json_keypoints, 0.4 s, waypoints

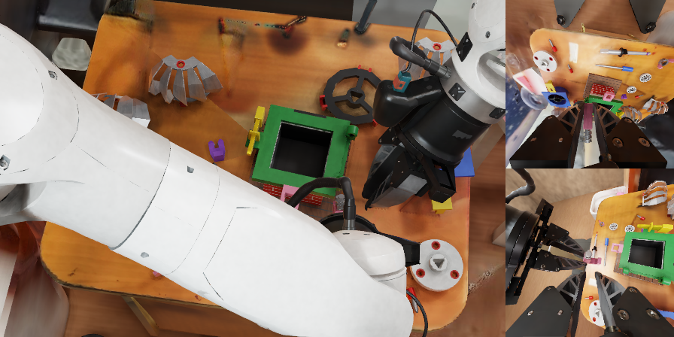R 365 -126 199, -34 49 -80, 93 5 -37, 17. L 338 -84 171, 51 -6 -86, 4 100 -5, 12. Camera 95 19 924, 39 -1 -92, -2 -100 0
{"right": {"points": [405.7, -184.4, 295.3, 347.3, -126.6, 205.8, 381.9, -124.7, 192.2]}, "left": {"points": [277.0, -76.7, 274.0, 338.9, -68.0, 170.3, 337.4, -100.3, 171.8]}}

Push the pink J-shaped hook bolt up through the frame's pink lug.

{"right": {"points": [400.8, -184.0, 305.2, 342.6, -128.0, 214.6, 376.8, -125.7, 201.5]}, "left": {"points": [293.4, 5.3, 368.8, 342.2, -14.8, 260.6, 337.7, -34.0, 263.9]}}
